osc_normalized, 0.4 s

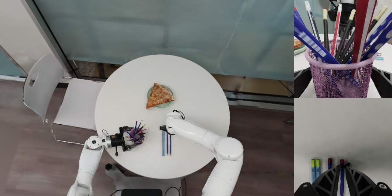R 466 -149 19, 15 -1 -99, -3 -100 0, 14. L 417 64 52, 23 -96 -16, -97 -24 0, 86. Camera 43 -29 1296, 46 2 -89, 1 -100 -2

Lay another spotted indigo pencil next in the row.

[-0.030, 0.035, 0.105, 0.030, -0.016, 0.019, 0.76, 0.000, 0.000, 0.000, 0.000, 0.000, 0.000, 0.16]
